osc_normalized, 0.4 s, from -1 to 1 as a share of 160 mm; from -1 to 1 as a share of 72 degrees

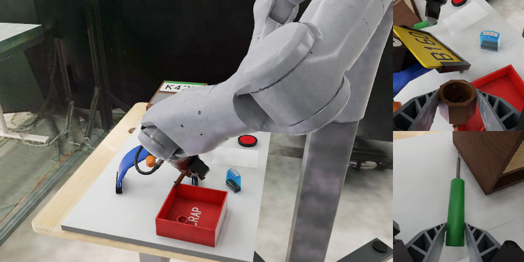R 350 -158 55, 59 -23 -77, -36 -93 1, 20. L 333 127 140, 2 -64 -76, -88 35 -32, 42. Camera 131 865 680, 20 -85 -49, -97 -23 0

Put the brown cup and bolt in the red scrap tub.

[0.021, -0.018, -0.167, 0.002, -0.008, -0.014, 1.00, 0.062, 0.091, -0.356, -0.001, 0.045, 0.033, 1.00]
